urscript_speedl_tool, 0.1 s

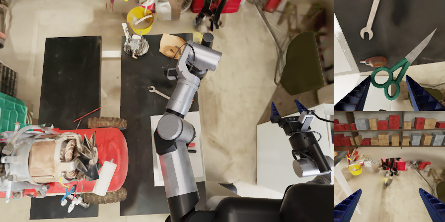R 518 869 225, -11 25 96, 99 2 11, 103. L 111 898 318, -5 100 0, 9 1 100, 66. Camera 1008, 0 98 21, 100 0 0

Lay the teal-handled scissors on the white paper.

speedl(in_tool([0.000, 0.000, 0.000, 0.00, 0.00, 0.00]), a=5) # right
rq_move(0) # right
speedl(in_tool([-0.009, -0.082, 0.019, 0.26, 0.23, -0.74]), a=5) # left
rq_move(193) # left
